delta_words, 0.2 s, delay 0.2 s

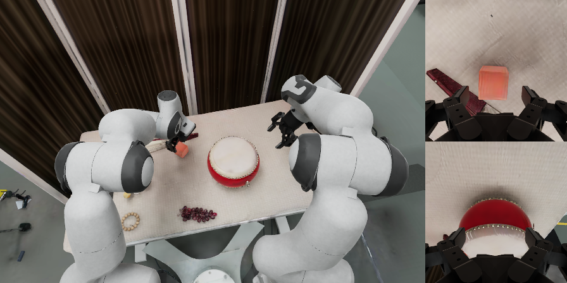R 238 923 621, -51 85 -14, 26 -1 -97, 85. L -182 1023 664, 0 100 -1, -51 0 -86, 75. Camera 1106, -2 83 55, 100 2 0

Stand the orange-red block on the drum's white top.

R tipaway 0 close 1 L down 28 away 5 cw 2 open 1
